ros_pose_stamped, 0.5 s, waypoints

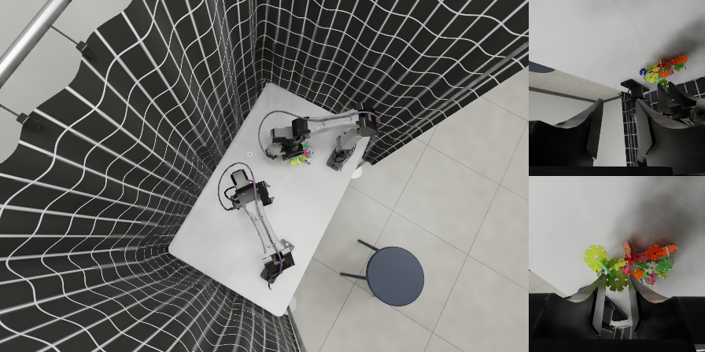R 189 -143 108, -2 24 -97, 81 -57 -16, 30. L 187 87 198, -15 -27 -95, 77 -64 6, 44. Camera 118 252 1385, 10 -18 -98, -85 -52 1
right_pose: {position: {x: 0.1885, y: -0.1432, z: 0.1081}, orientation: {x: -0.884, y: -0.450, z: -0.045, w: 0.115}}
right_gripper: {position: 0.0298}
left_pose: {position: {x: 0.1866, y: 0.0867, z: 0.1978}, orientation: {x: 0.896, y: 0.415, z: -0.129, w: 0.093}}
left_gripper: {position: 0.0436}

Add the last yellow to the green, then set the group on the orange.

right_pose: {position: {x: 0.1899, y: -0.1791, z: 0.1134}, orientation: {x: -0.934, y: -0.176, z: 0.094, w: 0.297}}
right_gripper: {position: 0.0000}
left_pose: {position: {x: 0.1864, y: 0.0866, z: 0.1978}, orientation: {x: 0.896, y: 0.415, z: -0.129, w: 0.093}}
left_gripper: {position: 0.0440}
